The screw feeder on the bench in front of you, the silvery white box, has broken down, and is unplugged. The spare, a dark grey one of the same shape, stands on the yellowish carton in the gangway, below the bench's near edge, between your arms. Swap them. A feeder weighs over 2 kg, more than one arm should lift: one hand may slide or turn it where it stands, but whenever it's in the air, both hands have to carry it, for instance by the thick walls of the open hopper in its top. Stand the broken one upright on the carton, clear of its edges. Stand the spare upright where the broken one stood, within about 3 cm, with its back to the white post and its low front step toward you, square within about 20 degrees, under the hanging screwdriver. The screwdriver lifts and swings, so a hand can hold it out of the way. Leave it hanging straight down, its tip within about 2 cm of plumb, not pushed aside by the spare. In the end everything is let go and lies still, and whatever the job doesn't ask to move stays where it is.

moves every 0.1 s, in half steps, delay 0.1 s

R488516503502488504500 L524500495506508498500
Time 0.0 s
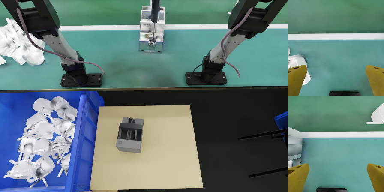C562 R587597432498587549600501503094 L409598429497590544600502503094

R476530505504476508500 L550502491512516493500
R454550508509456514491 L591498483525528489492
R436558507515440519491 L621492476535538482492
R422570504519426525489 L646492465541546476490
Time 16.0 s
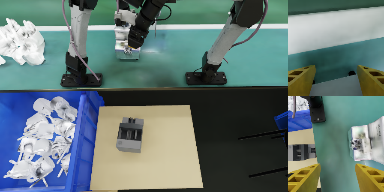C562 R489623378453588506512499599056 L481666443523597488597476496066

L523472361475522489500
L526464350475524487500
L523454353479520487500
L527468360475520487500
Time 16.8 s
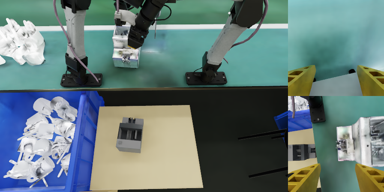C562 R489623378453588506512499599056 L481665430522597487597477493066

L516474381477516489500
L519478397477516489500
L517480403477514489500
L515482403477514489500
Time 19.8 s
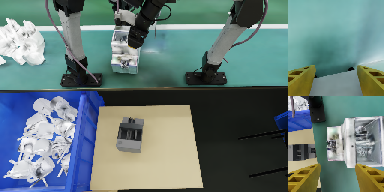C562 R489623378453588506512499599056 L480663422520597486597478492066

R501504510 L515400553523526481500
R501506512 L511374568543544472500
R501506514 L508354578558556467500
R501508518 L495350560563566469500
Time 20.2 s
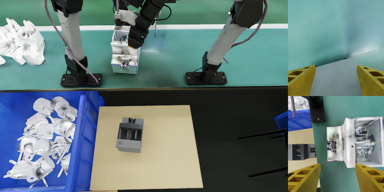C562 R489623378453588506511499599056 L481650426526596491592473473066

R501510520 L492356540563572475500
R501510522 L487380511555580483500
R499512522498498500500 L486396497551584487500
R499514522 L481418483546588492500
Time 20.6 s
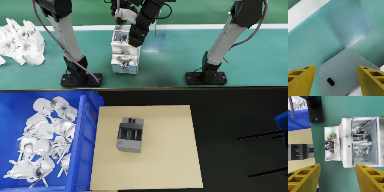C562 R489623381453588506511498599055 L479634425532595500572475436066

R499514520 L481434475544590494500
R501516520 L478448469540592496500
R501518520 L476462461534594496500
R501520518 L474468461532590496500
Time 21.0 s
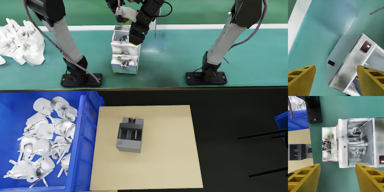C562 R489622383452588506510498599055 L474627418532595497537485409066

R501522516 L478470461530588494500
R503524514 L482468469528574493500
R503524514 L489466479528562491500
R503526510 L495474490522540491500
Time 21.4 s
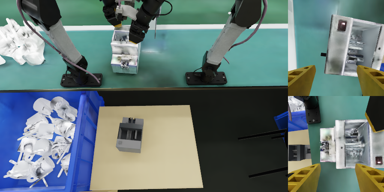C562 R489622385451587506510498600055 L471624412531595495500495400066

R502526508496502496500 L498482498514524493500
R502526506496502494500 L498490504510512494500
R504526508496502494500 L500490506508506494500
R504526508496502494500 L498490506506504496500
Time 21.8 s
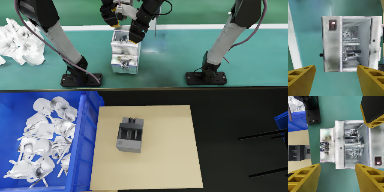C562 R489622385451587506510499600055 L471623411531595495490498401066

R504524506 L500490506506502494500
R502516502 L500490506506500496500
R502508500 L500492504
L500496506
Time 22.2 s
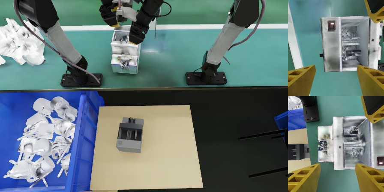C562 R489625386453588505510500599055 L471622411532595496488500401066

L500498506
L500500504
hold
hold
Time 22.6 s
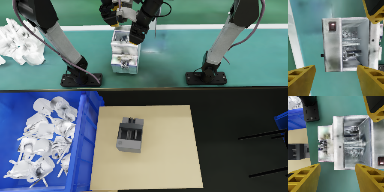C562 R490625386453588505510500599055 L471622411533594497488501401066

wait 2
R490514503 L504516502
R480530505 L508534502
R476546505 L510548497
R476554503 L512552491
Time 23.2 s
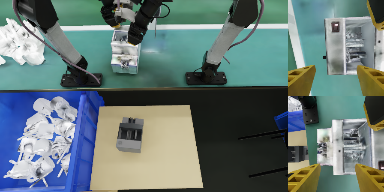C562 R486629387451587505510500599055 L472626413534594498488502401066

R478552501 L514550491
R478550499 L515550487
R480548499 L517548487
R480548497 L515548487494498502500
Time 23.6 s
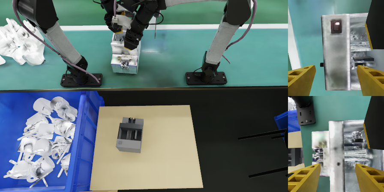C562 R482637388452587505510500599055 L475634413535594499488503401066

R488532495 L509534490494496504500
R496518494 L506522492494496504500
R498506494 L504514494496498504500
R498504494 L504512494496498504500
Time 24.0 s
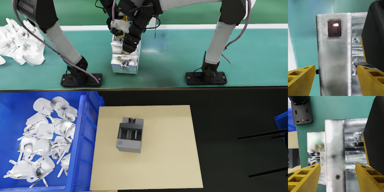C562 R481640388453588505510500599055 L476637412535594499489503401066

R498504496 L502512492496500504500
R500504496 L504510494496500504500
R500502496 L502510496
R500502496 L500508498
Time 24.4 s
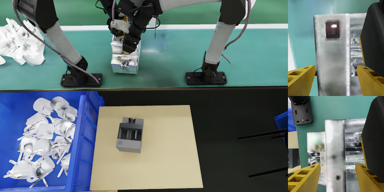C562 R481641388453588505510500599055 L476637412534594497489501401066

L498504500
hold
hold
R500500500502498500460 L500502500500500502460
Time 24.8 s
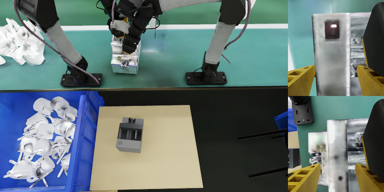C562 R481641387453588504510500599055 L476638412534594497490501401066

R500500500502498500460 L500500500500500500460
R500500500502498500466 L500500496498500500460
R500500500500500500476 L500500494498500500460
R500500498498500500476 L500500494498500500460
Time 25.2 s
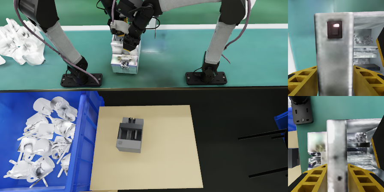C562 R481641388453588505509499600025 L476638412533594498490502401045

R500500498498500500476 L500500494
L500500494
L500500496
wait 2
R500478496 L502480494
R502456492 L501462490
R503432482 L505440480
R503406472 L507420472
R508392460504498508490 L512402459504496494490
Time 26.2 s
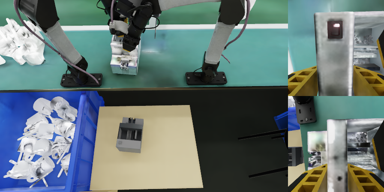C562 R481638383455590500510505599025 L476636408530595494490496401044

R516384455512496509490 L518392453509494490490
R525386433517492511490 L523390431513490487490
R530386414515490515490 L528388412513488485490
R535396398513488515490 L533398396511486483490
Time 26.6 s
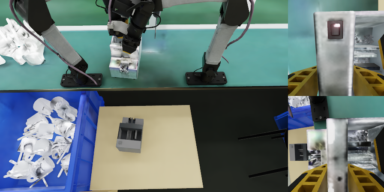C562 R484630371458591500509504600024 L479628396526596495491497400044

R537404392511488515490 L534406388509486484490
R540414388509488516490 L538416386507486482490
R540418388507488518490 L538422384505486482490
R544426388505488518490 L544430384503486480490
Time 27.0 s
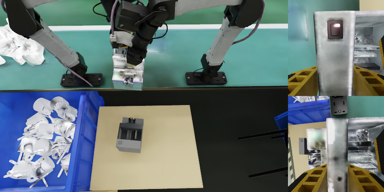C562 R490626351460591502505500600024 L484624375524597500495501400044

R548432387503490520490 L548436383501488478490
R554446389501492520490 L556452385499490478490
R563460393499494518490 L562464387497492478490
R567484406499496518490 L567488398497494480490
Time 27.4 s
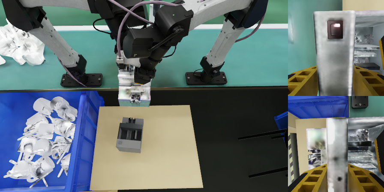C562 R499628330460592502499498600025 L491625354524597503500503400044

R568498416497498518490 L570500410495496480490
R565516433497500520490 L568518424495498480490
R567528443495500518490 L567532435493498480490
R564540457493500518490 L565544447493500482490
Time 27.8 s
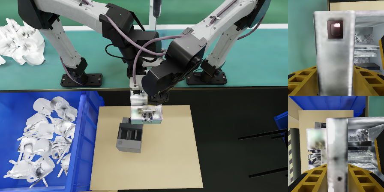C562 R510641317460592502497496600025 L501637340526596506503505400044

R562544465493500518490 L562548457493500484490
R559550473493500518490 L560554463493502484490
R557554475493502516490 L558558467493502484490
R551562479493502514490 L555564469491504488490
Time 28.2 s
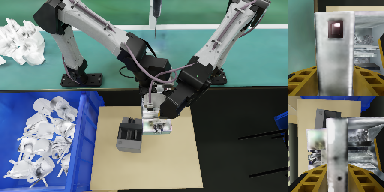C562 R521659312458591501493496600025 L512655335529595507506505400044

R547570482495504514490 L551572471494504492490
R541582484497506514490 L545582474496506494490
R539588488497508512490 L545586478496508494490
R538590492497508512490 L543588480496508496490
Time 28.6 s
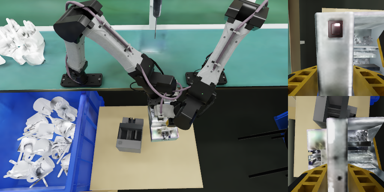C562 R530677309457590498491498600024 L520674332531595506509503400044

R538594494499508510490 L541590482496508496490
R534592496499508510490 L539588484498508498490
R532590498499508510490 L539586484496508498490
R526576501498508508490 L533572484496510498490
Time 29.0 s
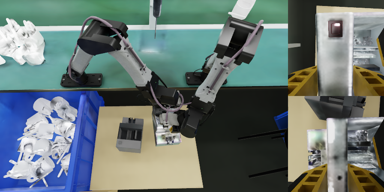C562 R536697308455589497490498599025 L526694332532594506510503401044

R520564501498510508490 L527562485496510498490
R512552501498510508490 L521550485496510500490
R508548502498510508490 L517548485496510500490
R506538500498510508490 L513538485496510500490
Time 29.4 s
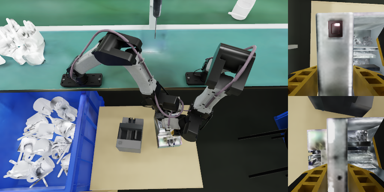C562 R539710309455589497489497599025 L529707332533594507511504401044

R502530498498510508490 L509532484496510500490
R498510496496510508490 L507514482494510500490
R500510496496508504490 L503514482494510500490
R500510496496508502490 L503514480494508500490
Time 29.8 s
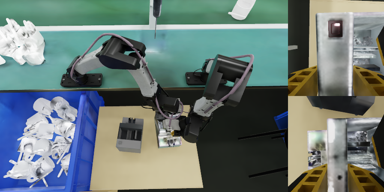C562 R539712309452588498490497599025 L529709332533594507510504401044

R500510496498508500490 L503514480494508502490
R500510496498508500490 L503514482494508502490
R500510496496508500490 L503514480494508500490
R500510496496508500490 L503514480494508500490
R500510496498508500490 L503514482494508502490
R500510496498508498529 L503514480494508502526
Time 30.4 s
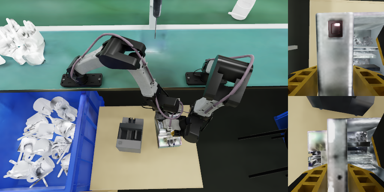C562 R539712309452588498490497599025 L529709332533594507510504401044

R500510496498508498529 L503514480494508500526
R500508494496506500522 L505512480494508500521
R497500486 L516496493498504496500
R495498486 L518492499
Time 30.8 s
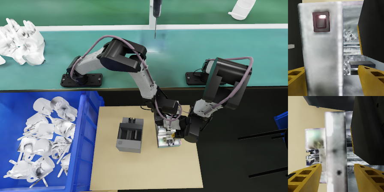C562 R540714310452588499494497600052 L527712330530595504507502400069

R496498492 L518492499
R502486496 L510470499
R508476500 L500446498
R508476500 L500448498
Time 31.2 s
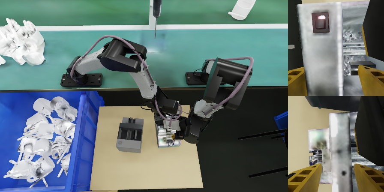C562 R540714309453588499494498600052 L527712330530595504506502400069

R502478496 L502450498
R500484500 L502460498
R500486504 L502464498
R500486504 L502462498
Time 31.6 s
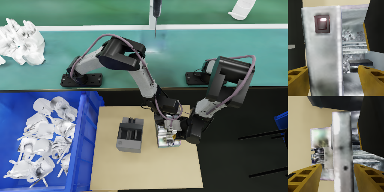C562 R541713308452588498494499600052 L527710330530595504506502400069

R498486504 L502464498
R498488502 L502470500
R498494504 L502482500
R500496504 L500492498
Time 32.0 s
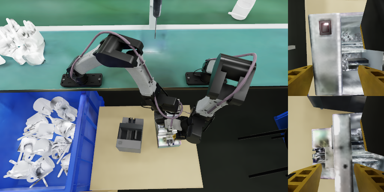C562 R540711308452588497494499600052 L527706330532595503506502400069

R500500506
R500500506
R500500506
R500502506
R500502504
R500502504
R500502504
R500502504
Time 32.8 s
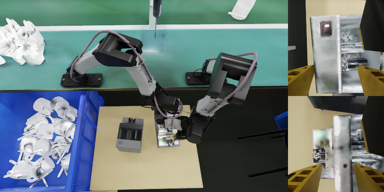C562 R540711308452587497493499600052 L528705330532595504506502400069

R500502504
R500502504
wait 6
R510486501 L494490502
R520472503502502498500 L488478505
R528450497 L482462505
R531438488494506498500 L480452507500502500500
R527444483492506500500 L452456496504520504500
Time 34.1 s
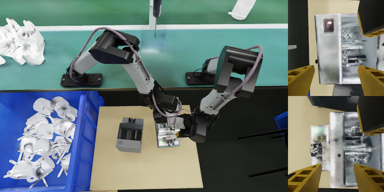C562 R545705312453588503493493599052 L525700329533594502505501400069

R519450473488504501500 L424466494510536507500
R504460468486506503500 L397482487517558513500
R492466468488508503500 L389490480519572515500
R482474469490510503500 L403496475519582515500
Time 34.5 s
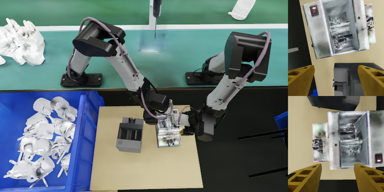C562 R548699312453588504496493600052 L510693324529596498480504402069

R476478459488510503500 L417502474521586515500
R467476450486510503500 L435510477521588513495
R464478454486510503500 L443516479521590513495
R464480458488510503500 L449518479521590515500
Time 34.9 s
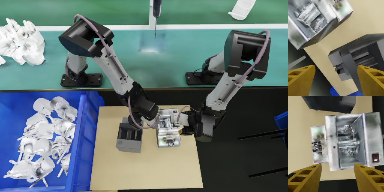C562 R545698311453588506501493600052 L498692317521598494438508422065

R464480458488510503500 L453518476519592515500
R464480458490510503500 L461518472517592513500
R464482460490510503500 L468518466515592511500
R464484462490510503500 L466524470517590513500
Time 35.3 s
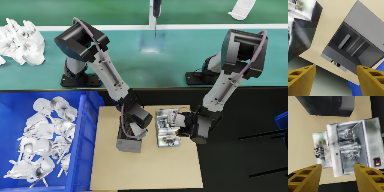C562 R541697309453588508507494600052 L490692310511599494409508460065

R464486464492510502500 L465528474519586515500
R462488466492510502500 L473528481517572513500
R462490466492510502500 L481524485512560509500
R473492471494506500500 L494522498508538508500
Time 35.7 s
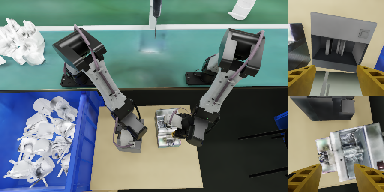C562 R537695307453588509512496599052 L484693304504600498400504500065

R481494475 L502522508508520506500
R485496477 L509522514506508504500
R487496477 L509522514506504504500
R487496475 L507520516506500504500
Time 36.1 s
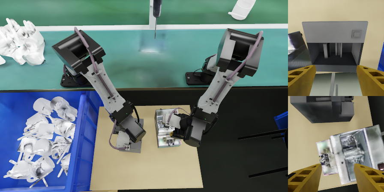C562 R536695307454588510514496599052 L483693303503600498401503510065

R489496475 L507520516508500506500
R491498480 L507516512506498504500
R495500490 L508510510
R500502494 L508504508
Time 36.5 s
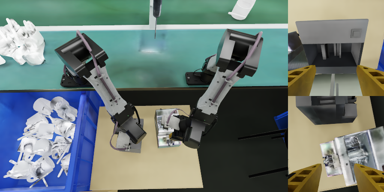C562 R535694305453588508514498599052 L483696304501600500401501511065

R502502496 L508500506
R502500496 L504500504
hold
hold
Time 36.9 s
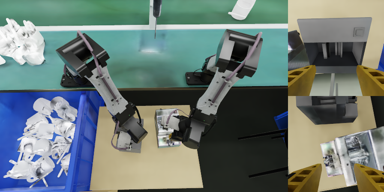C562 R535695304453588508514498599052 L484696304501600501401501510065

hold
hold
L500520502500500500494
L500540500500500500494
L500562502
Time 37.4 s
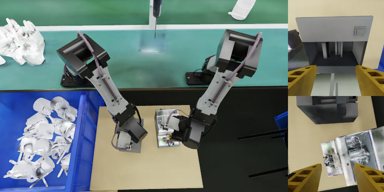C562 R535695304454588508514498599052 L484699304501600501400501510059

L500568502
L500566502502496500500
L502558500500492500500
L506534496498474498500
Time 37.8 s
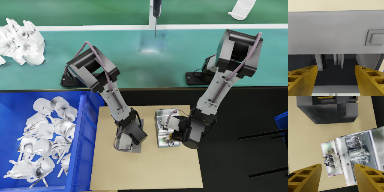C562 R535695304454588508514498599052 L484710305501600502400501509059

L502516498498456500500
L500506498500438500500
L502506500500424500500
L504506500500412500500
